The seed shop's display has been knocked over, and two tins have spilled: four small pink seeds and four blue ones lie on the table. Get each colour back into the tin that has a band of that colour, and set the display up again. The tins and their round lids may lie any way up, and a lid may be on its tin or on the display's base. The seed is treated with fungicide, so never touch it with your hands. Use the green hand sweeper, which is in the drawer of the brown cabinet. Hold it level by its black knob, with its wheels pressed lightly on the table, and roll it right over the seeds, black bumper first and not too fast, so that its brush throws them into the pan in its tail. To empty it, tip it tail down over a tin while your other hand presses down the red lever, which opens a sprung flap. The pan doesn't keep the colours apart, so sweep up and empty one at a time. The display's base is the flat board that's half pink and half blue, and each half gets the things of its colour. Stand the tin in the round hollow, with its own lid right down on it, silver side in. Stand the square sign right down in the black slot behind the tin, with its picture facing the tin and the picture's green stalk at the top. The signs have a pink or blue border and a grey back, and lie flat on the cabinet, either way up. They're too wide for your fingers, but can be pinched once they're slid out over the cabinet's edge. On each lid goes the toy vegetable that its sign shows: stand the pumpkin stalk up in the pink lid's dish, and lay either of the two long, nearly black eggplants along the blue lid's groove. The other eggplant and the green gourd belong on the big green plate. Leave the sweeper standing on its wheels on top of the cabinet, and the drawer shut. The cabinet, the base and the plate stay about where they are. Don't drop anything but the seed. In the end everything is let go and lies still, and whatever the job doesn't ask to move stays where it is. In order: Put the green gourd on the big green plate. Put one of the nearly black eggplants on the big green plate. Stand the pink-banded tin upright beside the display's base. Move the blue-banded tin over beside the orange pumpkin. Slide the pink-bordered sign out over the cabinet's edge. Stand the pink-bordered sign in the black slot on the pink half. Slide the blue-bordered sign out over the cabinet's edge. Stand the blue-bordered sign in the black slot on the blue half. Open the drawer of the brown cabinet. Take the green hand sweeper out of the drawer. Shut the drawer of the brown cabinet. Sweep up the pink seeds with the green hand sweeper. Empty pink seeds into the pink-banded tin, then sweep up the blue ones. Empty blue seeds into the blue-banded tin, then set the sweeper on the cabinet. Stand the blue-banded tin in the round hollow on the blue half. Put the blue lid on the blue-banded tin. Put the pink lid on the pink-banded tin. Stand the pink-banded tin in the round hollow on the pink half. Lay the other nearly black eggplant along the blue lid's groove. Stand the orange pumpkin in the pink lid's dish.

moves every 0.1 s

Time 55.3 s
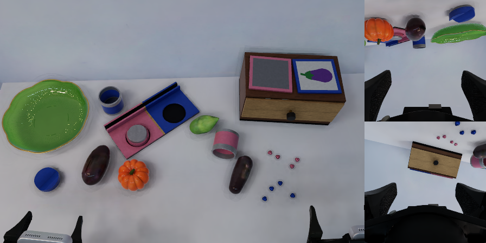C561 R580673295504526596402520498100 L429680292506538592401492510100

L503499501498502500500
L507499502496504500500
L516497508490508500500
L524493513486511500500
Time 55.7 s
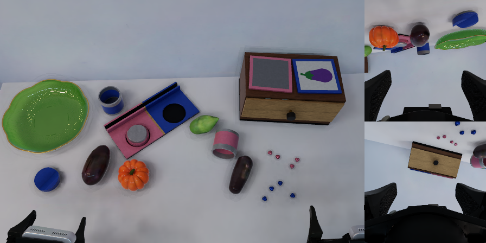C561 R580673295504526596402520498100 L432681292510547587402492516100

L536490524482516501500
L544491531480519502500
L552494541480520504493
L557497547481521505493
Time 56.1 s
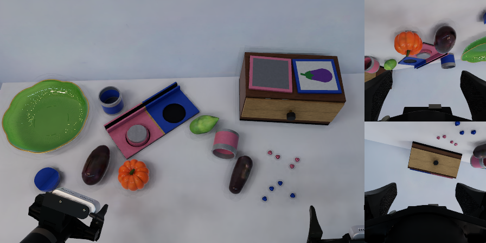C561 R580673295504526596402520498100 L446680302525568568408495538096

L559501550484520504492
L560504551487519504495
L560508549490518503494
L559510548491518503500
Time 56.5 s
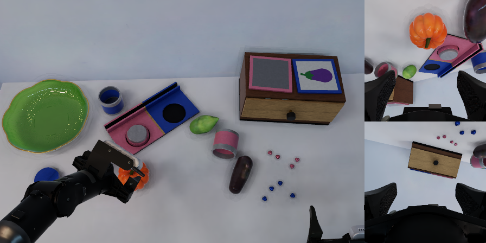C561 R580673295504526596402520498100 L464682320534580550418499557087

L559509548494518502494
L559510548496518501500
L560511547498517500500
L560512547499517499500
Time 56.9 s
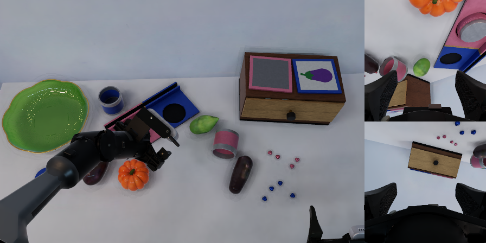C561 R580673295504526596402520498100 L482686339541582540431500572082

L559512546501517497500
L559513546502518497500
L557514543503518496500
L554516539503518495500
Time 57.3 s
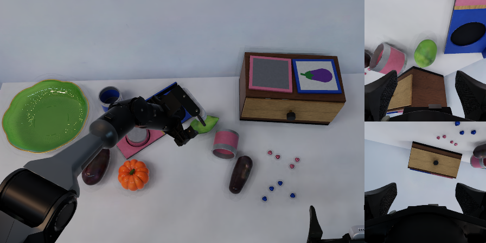C561 R580673295504526596402520498100 L500692356550580533446499584082

L544517530502516495500
L536517523500515496500
L525514513499511497500
L517510506498508497500
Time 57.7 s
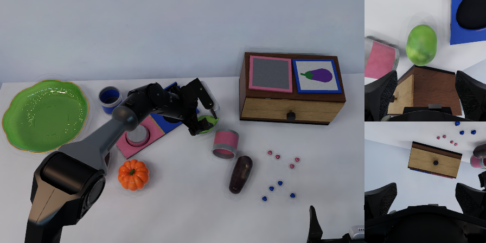C561 R580673295504526596402520498100 L511698365557578526459500591082

L510505501499505498500
L506500500499503498500
L504498499
L503497499
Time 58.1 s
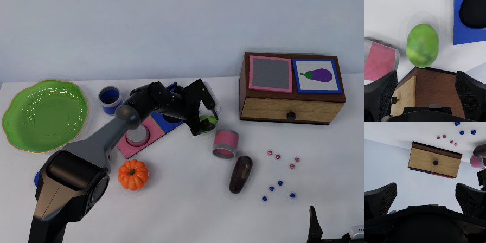C561 R580673295504526596402520498100 L512700365558578524462500592082

L502497499
L502498499
L502498500
hold
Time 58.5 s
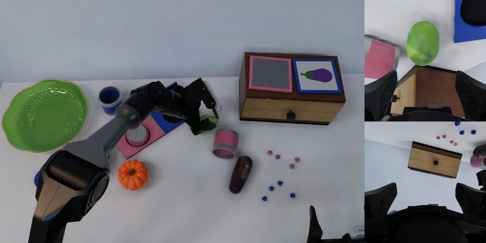C561 R580673295504526596402520498100 L513699365559577524462501592082

hold
hold
hold
L500507497
L499513493
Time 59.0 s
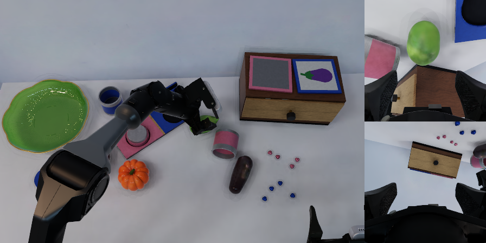C561 R580673295504526596402520498100 L513700365560577523462502593082

L499525493
L500532496
L501529499
L501525499
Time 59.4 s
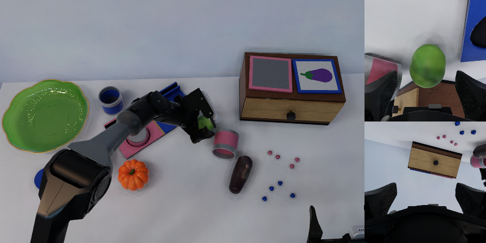C561 R580673295504526596402520498100 L512708363560577522462503593082

L502515499
L502507499
L502503499501500501460
L501502499501500501460
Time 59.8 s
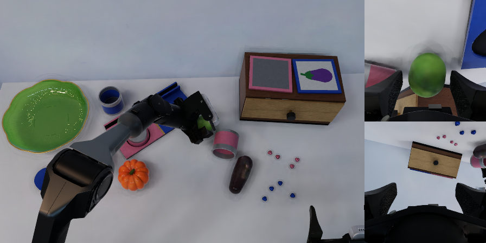C561 R580673295504526596402520498100 L512711363560577523462502593058

L501502499500500501469
L501503499501500501486
L501502499500500501488
L500502499500500501488
